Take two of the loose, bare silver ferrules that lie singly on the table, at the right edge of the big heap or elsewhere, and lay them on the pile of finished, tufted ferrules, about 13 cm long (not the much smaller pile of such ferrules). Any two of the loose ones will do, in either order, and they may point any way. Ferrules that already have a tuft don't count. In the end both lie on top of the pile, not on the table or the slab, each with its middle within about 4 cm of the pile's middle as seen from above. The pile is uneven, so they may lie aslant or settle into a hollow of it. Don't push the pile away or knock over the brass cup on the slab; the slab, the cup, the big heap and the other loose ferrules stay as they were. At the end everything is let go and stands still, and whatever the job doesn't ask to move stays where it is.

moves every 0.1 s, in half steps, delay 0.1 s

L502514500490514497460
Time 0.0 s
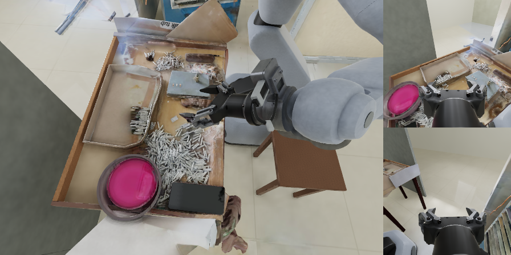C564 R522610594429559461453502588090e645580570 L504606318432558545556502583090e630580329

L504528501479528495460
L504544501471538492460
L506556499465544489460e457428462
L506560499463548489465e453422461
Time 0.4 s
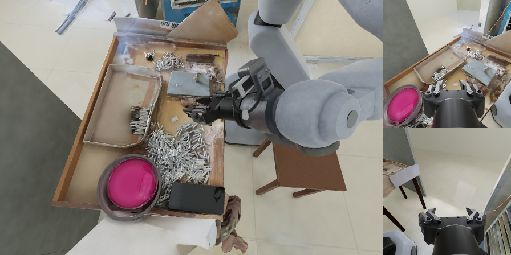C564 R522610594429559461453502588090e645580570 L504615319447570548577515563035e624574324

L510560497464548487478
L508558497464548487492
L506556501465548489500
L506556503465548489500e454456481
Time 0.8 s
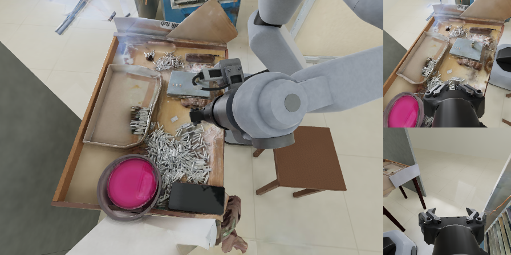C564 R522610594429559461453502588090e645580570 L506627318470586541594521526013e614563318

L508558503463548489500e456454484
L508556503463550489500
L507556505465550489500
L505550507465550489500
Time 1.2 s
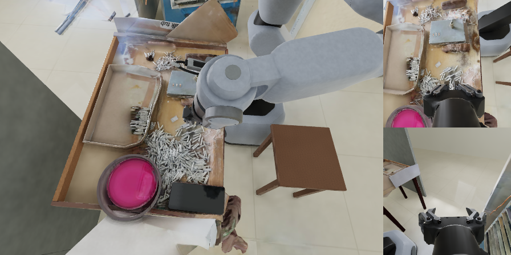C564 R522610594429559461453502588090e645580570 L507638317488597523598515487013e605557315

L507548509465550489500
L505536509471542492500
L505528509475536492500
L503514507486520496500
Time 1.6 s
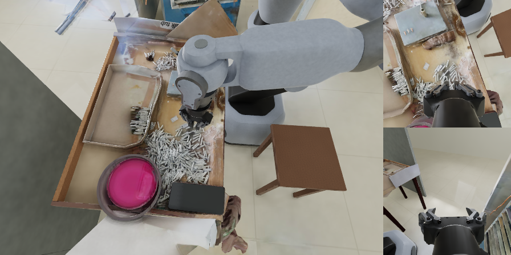C564 R522610594429559461453502588090e645580570 L508646317499600501589502455013e599556314

L501506510498506498500
hold
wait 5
L502506512500506500500
L505512525500510500500
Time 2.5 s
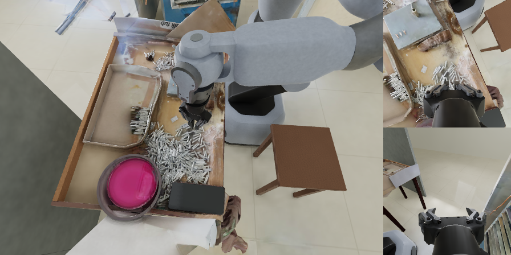C564 R522610594429559461453502588090e645580570 L509647319500600500588500452013e598556314

L506524543500514500500
L509534552500516500500
L509538548500518498500
L507538537500518498500
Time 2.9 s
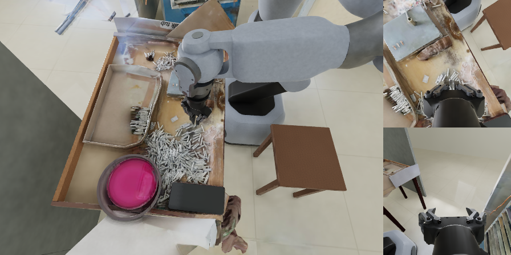C564 R522610594429559461453502588090e645580570 L510653327500600500582500443013e597556314

L505530525500516500500
L506522515500514500500
L503510507500508500500
L499504504
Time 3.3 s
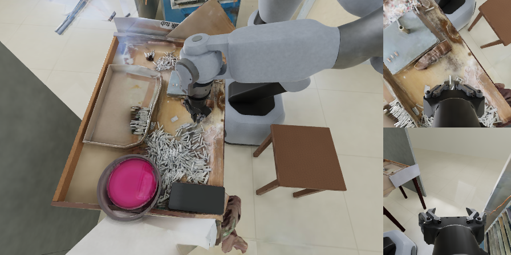C564 R522610594429559461453502588090e645580570 L511658330500600500577500436013e595555313

hold
hold
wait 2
L498508502
L498516502
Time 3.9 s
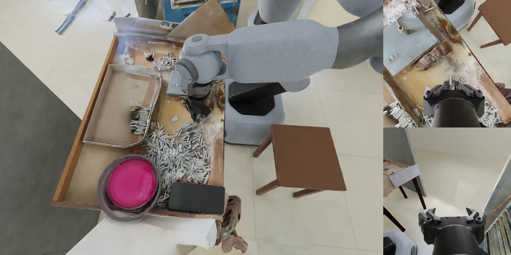C564 R522610594429559461453502588090e645580570 L510659331500600500576500435013e595555313

L500516500
L500514498
L500510498
L502508498
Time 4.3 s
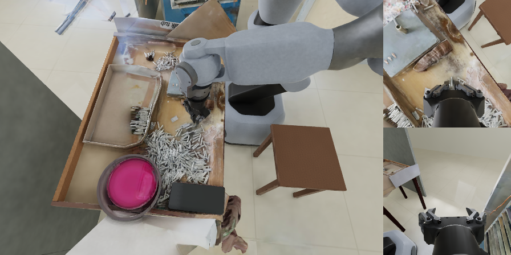C564 R522610594429559461453502588090e645580570 L510661331500600500576500435013e594555313

L500504498
hold
hold
hold
L500502498500500500487
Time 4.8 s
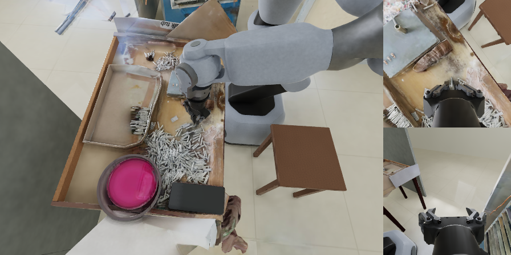C564 R522610594429559461453502588090e645580570 L510662331500600500576500435012e593555313

L502502498500500500487
L502500498500500500494
hold
hold
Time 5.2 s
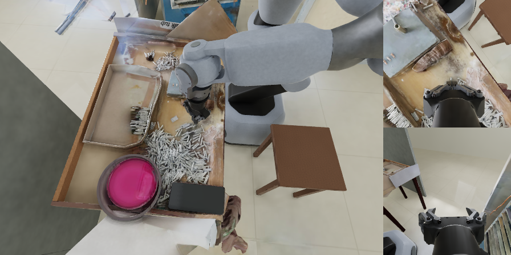C564 R522610594429559461453502588090e645580570 L510662331500600500576500435002e594555313

hold
L500482500
L500462500
L488438516
L482426530
L472434555
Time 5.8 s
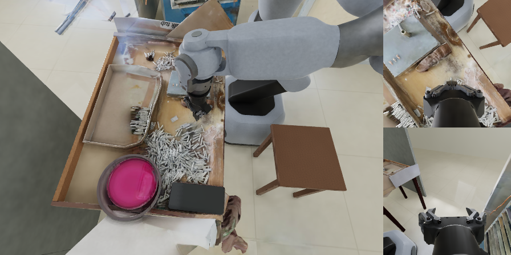C564 R522610594429559461453502588090e645580570 L510652333501600500576499435002e594556313

L467448572
L463466588
L463476590
L471484577
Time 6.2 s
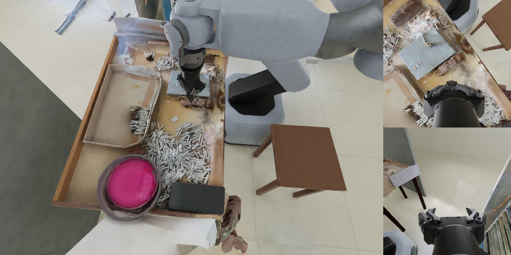C564 R522610594429559461453502588090e645580570 L504645349501600500577500436002e587556313

L475486561
L485490532
L492494511
L498496502
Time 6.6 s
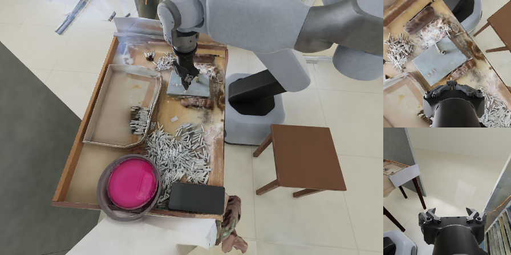C564 R522610594429559461453502588090e645580570 L501644357500600500576500435002e580556313

L498496502
L498496502
L498496502
L498496502
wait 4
L490500525
L483500550
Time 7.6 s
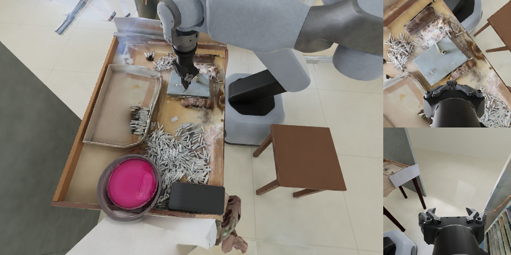C564 R522610594429559461453502588090e645580570 L500643358500600500577500436002e576556314

L475500577
L469500590
L465500602
L465500602
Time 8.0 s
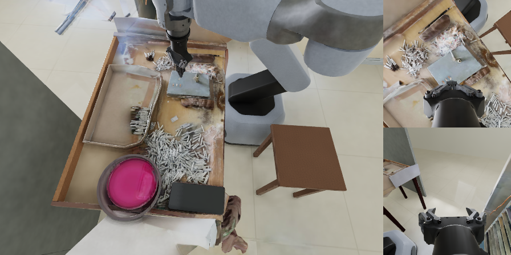C564 R522610594429559461453502588090e645580570 L494643376500600500577500436002e562556317

L465500602
L465502600e396474550
L466520594e401472555
L466534580
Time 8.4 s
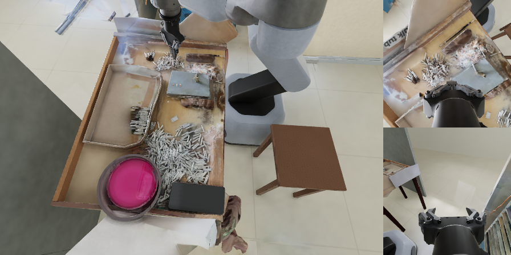C564 R522610594429559461453502588090e645580570 L486644398499600501576501435002e542554325

L480548554
L489556535
L496546514e473496522
L499532506e482486516
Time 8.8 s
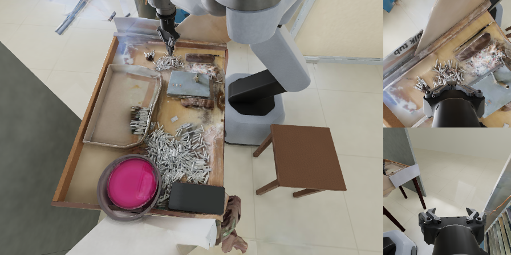C564 R522610594429559461453502588090e645580570 L484653408500600501576501435002e532554332

L497514495
L499506496
hold
hold
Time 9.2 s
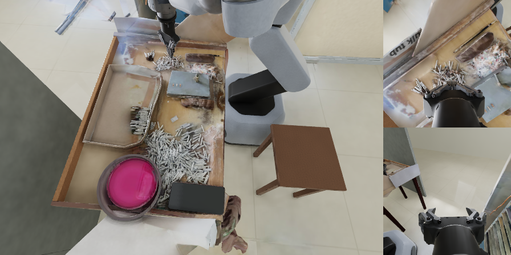C564 R522610594429559461453502588090e645580570 L483655407500600500576500435002e530552334

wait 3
L500498500500500498514
L500498500500500498511
L498498500500500500508
hold
hold
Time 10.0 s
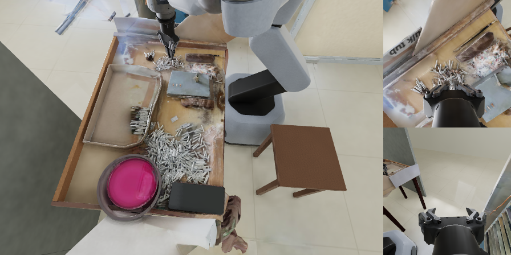C564 R522610594429559461453502588090e645580570 L483655407501600500576500435012e531552333

hold
L511478495500498500500
L523460491500496500500
L551456481500490502500
L579464471500486500500e565476457
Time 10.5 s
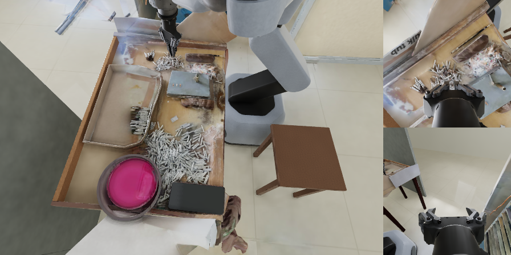C564 R522610594429559461453502588090e645580570 L488649404500600500579500439012e536551330

L606482463502486498500e586484448
L617494456502486500500
L624510455500486500500
L621518459500486498500
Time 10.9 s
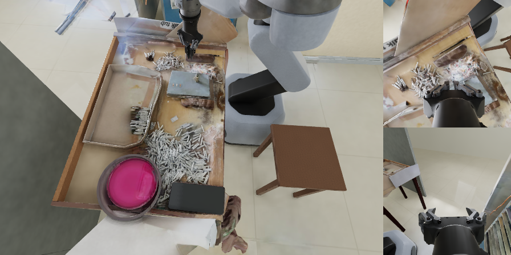C564 R522610594429559461453502588090e645580570 L509647395499600500586501449012e554550320

L600534466502486498500
L574544474502484498500
L551540483501486496500
L532530490500488498500
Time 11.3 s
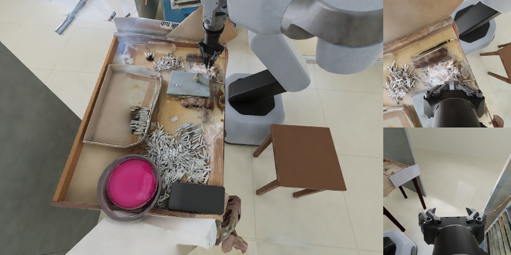C564 R522610594429559461453502588090e645580570 L524654389500600501591500458012e570554315

L515516496500494500500
L510506499
hold
hold
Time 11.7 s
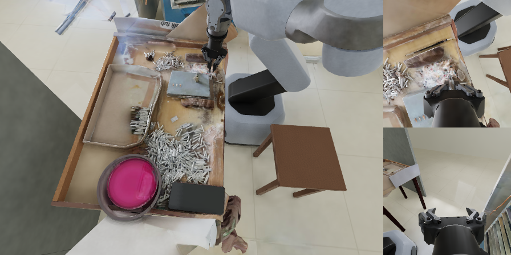C564 R522610594429559461453502588090e645580570 L526656389500600501592500461012e572555314

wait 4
L500512498
L501526496
L503528494
L503524496
L502518498
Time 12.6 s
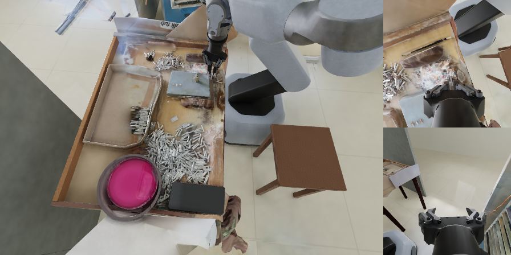C564 R522610594429559461453502588090e645580570 L526660389500600501592501461012e571555314

L502512498
L500506498
hold
hold
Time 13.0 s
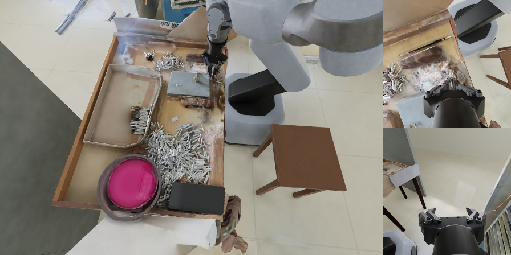C564 R522610594429559461453502588090e645580570 L527662389500600501592501461012e571555314

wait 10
L498502498500500500487
L498502498500500500487
L498502498500500500494
hold
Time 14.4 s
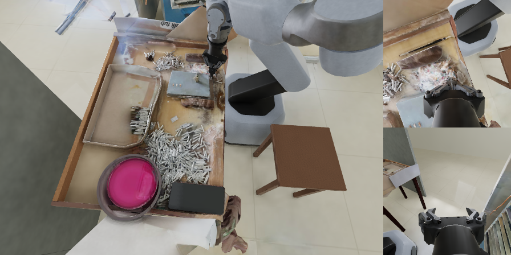C564 R522610594429559461453502588090e645580570 L527662389500600502592501460003e571555314

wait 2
L500480500
L500456500
L478430511502504500497
L461418519502508502497
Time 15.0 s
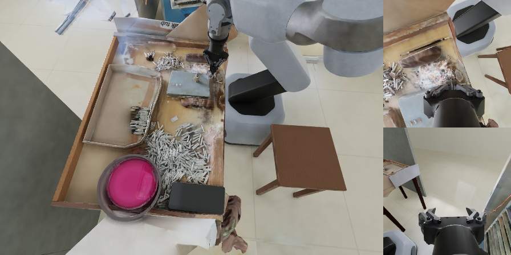C564 R522610594429559461453502588090e645580570 L527655389503600502592498460003e571555315

L436442521499510504497
L430470522499510504497
L456488510500506502497
L484494502
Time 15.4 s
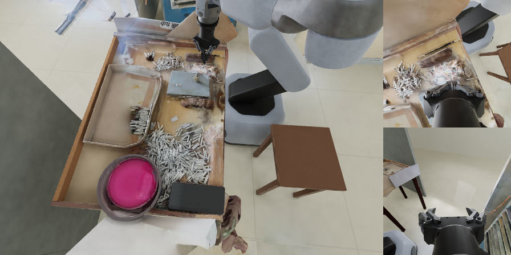C564 R522610594429559461453502588090e645580570 L517647392501600501589500454003e564552316

L496498501
L498496502
L498496502
L498496502
L498496502
L498498502
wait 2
L472498514500502500497
L443498528500506500497
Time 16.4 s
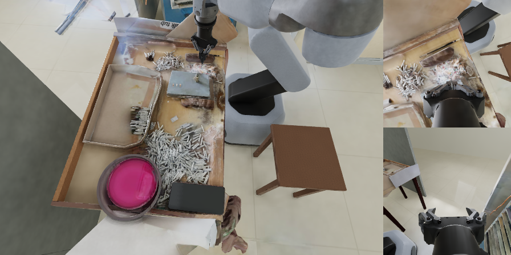C564 R522610594429559461453502588090e645580570 L515647393501600502589500454003e559551318

L411498540500508502497
L396500548500508502497
L388504551498506502497
L390508549498506500497e399472570
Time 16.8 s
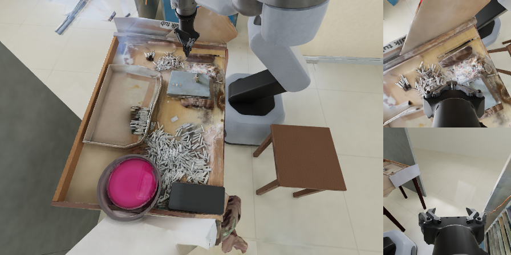C564 R522610594429559461453502588090e645580570 L495647403500600501586500448003e541548327

L414524538500508500497e423480560
L435540519498506502497
L471540508
L487532504498502498497
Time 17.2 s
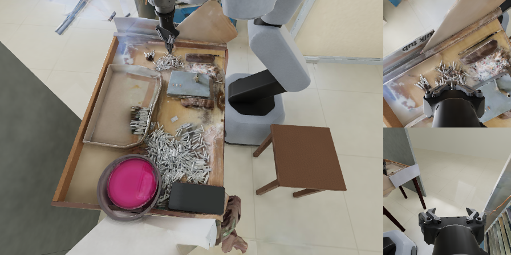C564 R522610594429559461453502588090e645580570 L482652410500600501583501445003e528546336

L496516499
L500508498
hold
hold
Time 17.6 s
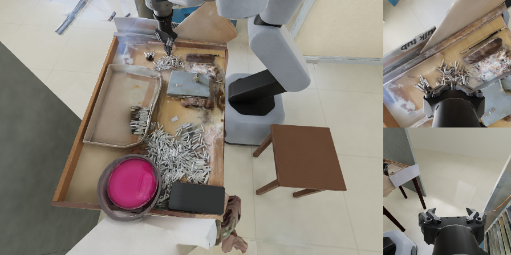C564 R522610594429559461453502588090e645580570 L481654410501600501583500444003e527547338

hold
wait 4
L500498500500500500514
L500498500500500500510
L500484500500500500507
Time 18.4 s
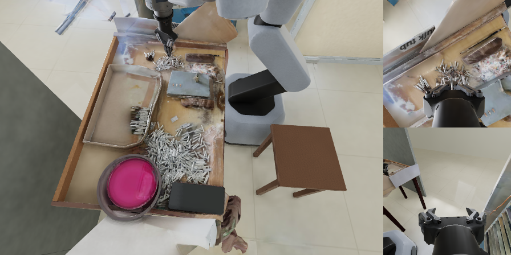C564 R522610594429559461453502588090e645580570 L481654409501600501583500444012e527546337

L500472500
L493450493
L486434488
L477436478
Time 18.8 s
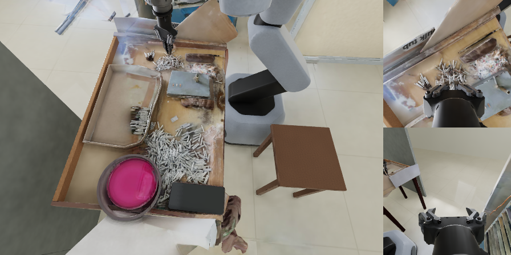C564 R522610594429559461453502588090e645580570 L481646408502600500583499444012e528544336

L472446470e522464489
L481470477e515472494
L489488490
hold
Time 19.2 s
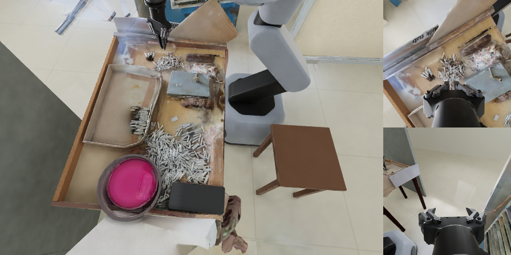C564 R522610594429559461453502588090e645580570 L477640404501600501583500444012e531539335

hold
hold
hold
hold
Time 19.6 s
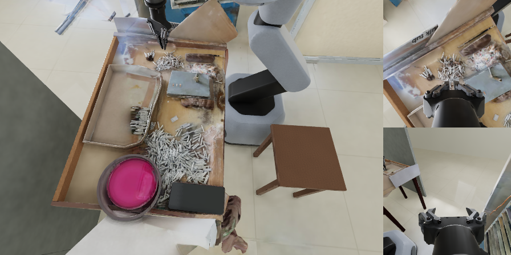C564 R522610594429559461453502588090e645580570 L477640404501600501583500444012e531539335

hold
hold
hold
hold
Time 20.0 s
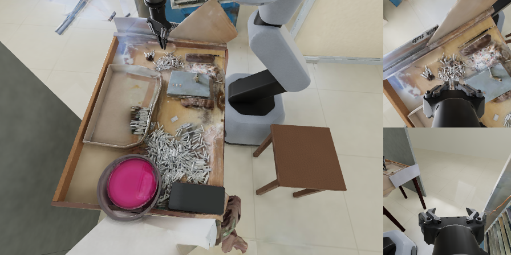C564 R522610594429559461453502588090e645580570 L477640404501600501583500444012e531539335

hold
hold
hold
hold
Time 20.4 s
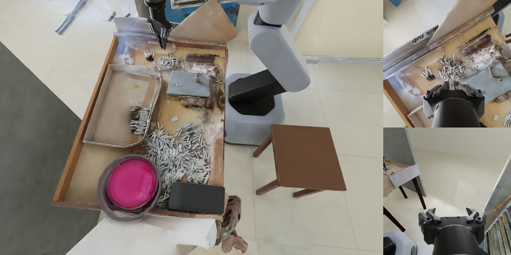C564 R522610594429559461453502588090e645580570 L477639404501600501583500444012e531539335

done
